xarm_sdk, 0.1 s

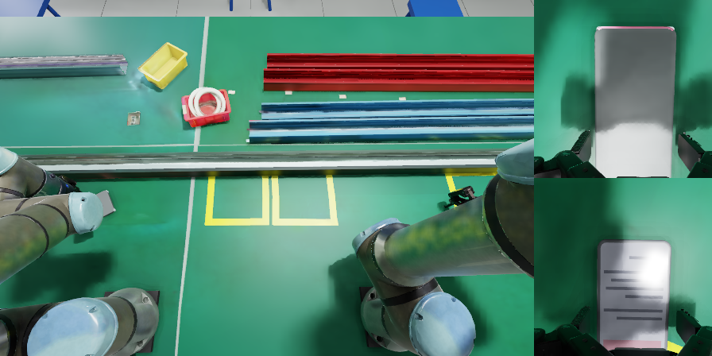R 241 -572 7, 0 0 -100, 92 39 0, 88. L 284 491 9, -1 0 -100, 86 50 -1, 87. Camera 77 -9 754, 38 -2 -93, -2 -100 1
right.set_servo_cartesian([240.8, -572.1, 6.9, -179.8, 0.0, 112.9])
right.set_gripper_position(850)
left.set_servo_cartesian([284.2, 491.0, 8.7, -179.7, -0.2, 120.2])
left.set_gripper_position(845)

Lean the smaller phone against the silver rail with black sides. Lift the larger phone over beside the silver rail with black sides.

right.set_servo_cartesian([241.3, -572.3, 7.1, -179.9, 0.1, 112.8])
right.set_gripper_position(458)
left.set_servo_cartesian([284.0, 491.0, 8.3, -179.6, -0.3, 120.2])
left.set_gripper_position(462)
